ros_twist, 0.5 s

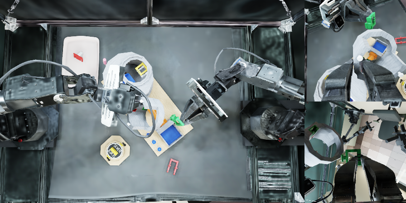R 7 -95 256, -64 73 -25, -67 -69 -27, 4. L 72 25 285, -4 -77 -63, -97 18 -16, 10. Camera 7 6 846, 10 -2 -99, 0 -100 2

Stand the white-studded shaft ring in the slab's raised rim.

right_twist: {linear: {x: 0.091, y: 0.057, z: 0.012}, angular: {x: -0.31, y: 1.31, z: -0.33}}
right_gripper: {position: 0.000}
left_twist: {linear: {x: 0.048, y: -0.012, z: 0.024}, angular: {x: -0.10, y: 0.00, z: 0.11}}
left_gripper: {position: 0.000}
